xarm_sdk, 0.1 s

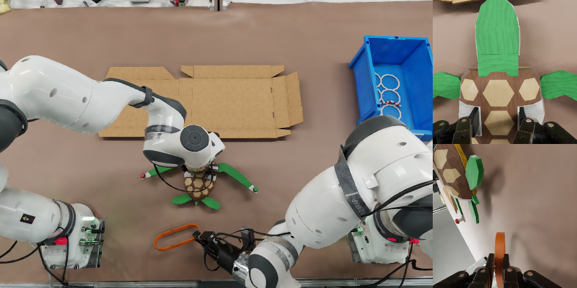R -52 86 55, 46 75 -47, -55 -18 -81, 12. L 165 80 50, -2 0 -100, -12 -99 0, 47. Camera -96 21 1036, 36 0 -93, -1 -100 0
right.set_servo_cartesian([-52.2, 85.9, 54.5, -120.1, 19.5, -42.3])
right.set_gripper_position(116)
left.set_servo_cartesian([165.4, 79.9, 49.9, 179.8, 0.9, -7.2])
left.set_gripper_position(460)

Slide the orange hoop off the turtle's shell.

right.set_servo_cartesian([-40.5, 77.8, 43.9, -119.8, 19.2, -42.8])
right.set_gripper_position(3)
left.set_servo_cartesian([162.6, 82.9, 36.0, 180.4, 1.1, -7.0])
left.set_gripper_position(69)
